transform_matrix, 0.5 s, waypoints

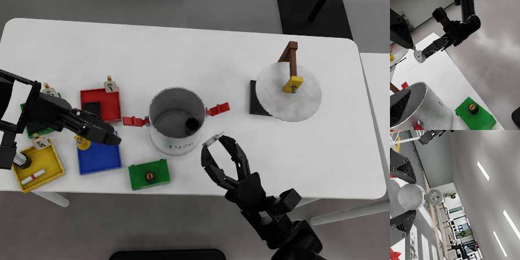R 421 -91 217, 77 59 23, 63 -72 -28, 45. L 419 131 274, -13 -83 -55, 61 37 -70, 61. Camera 168 21 962, 36 -9 -93, -2 -100 8
right matrix: -0.004 0.634 0.773 0.421 -0.361 -0.722 0.590 -0.091 0.932 -0.277 0.232 0.217; gripper: 0.045
left matrix: -0.781 0.612 -0.129 0.419 0.425 0.367 -0.827 0.131 -0.459 -0.701 -0.547 0.274; gripper: 0.061

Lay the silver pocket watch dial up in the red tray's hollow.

right matrix: 0.078 0.853 0.516 0.407 -0.495 -0.416 0.763 -0.001 0.865 -0.315 0.390 0.253; gripper: 0.000
left matrix: -0.873 0.486 -0.025 0.397 0.213 0.335 -0.918 0.103 -0.438 -0.807 -0.397 0.296; gripper: 0.062
